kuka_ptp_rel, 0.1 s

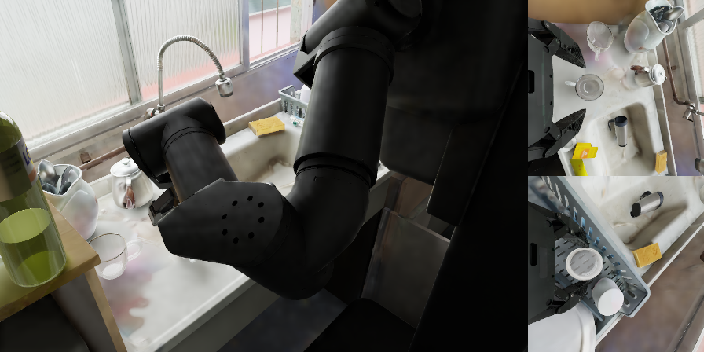R joints -31 -58 40 -77 -17 34 50, 482 -416 171, 26 31 -92, 77 -64 0, 77. L joints 40 51 30 -138 75 67 19, 297 333 237, 45 -14 -88, -26 -97 2, 95. Camera -278 683 817, 57 -58 -58, -71 -70 0

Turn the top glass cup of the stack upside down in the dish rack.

R: PTP_REL {A1 0.08, A2 0.42, A3 0.17, A4 0.69, A5 0.13, A6 -0.50, A7 -0.21}
R: GRIP(35.4)
L: PTP_REL {A1 0.25, A2 0.11, A3 -0.05, A4 -0.09, A5 -0.27, A6 -0.17, A7 -0.09}
